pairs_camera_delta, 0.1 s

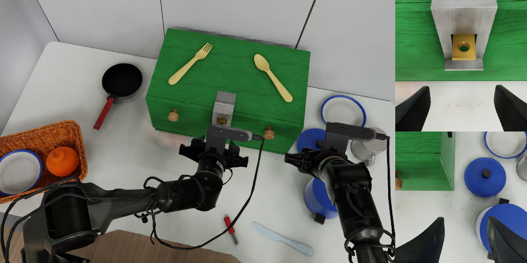R 275 61 811, 11 -11 99, 98 18 -9, 45. L 49 28 897, 15 -40 90, 98 19 -8, 65. Camera 990, 0 -42 -91

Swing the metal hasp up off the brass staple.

R: position x=+0 y=+0 z=+0 grip=+1 | L: position x=+4 y=-10 z=+14 rotation rx=+3.2 ry=+0.6 rz=-0.3 grip=+1
